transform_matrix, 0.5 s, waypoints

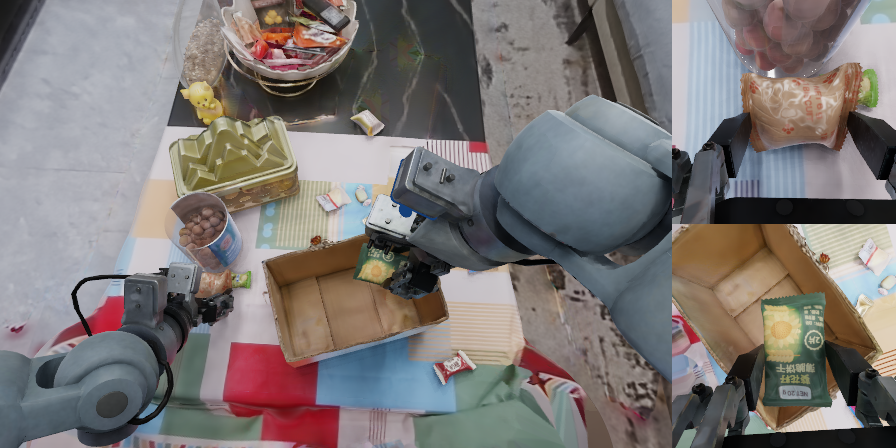R 447 -114 205, 8 28 -96, 96 -27 0, 49. L 448 181 19, 54 -2 -84, -3 -100 0, 71. Camera 289 -48 706, 40 2 -92, 6 -100 0
right matrix: 0.262 0.962 0.077 0.447 0.922 -0.273 0.276 -0.114 0.286 -0.001 -0.958 0.205; gripper: 0.049
left matrix: 0.842 -0.031 0.538 0.448 -0.026 -1.000 -0.018 0.181 0.539 0.001 -0.842 0.019; gripper: 0.071

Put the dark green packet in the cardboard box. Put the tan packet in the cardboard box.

right matrix: 0.233 0.971 0.056 0.445 0.937 -0.240 0.253 -0.103 0.259 -0.007 -0.966 0.094; gripper: 0.048
left matrix: 0.842 -0.031 0.539 0.448 -0.025 -1.000 -0.018 0.181 0.539 0.002 -0.842 0.019; gripper: 0.069
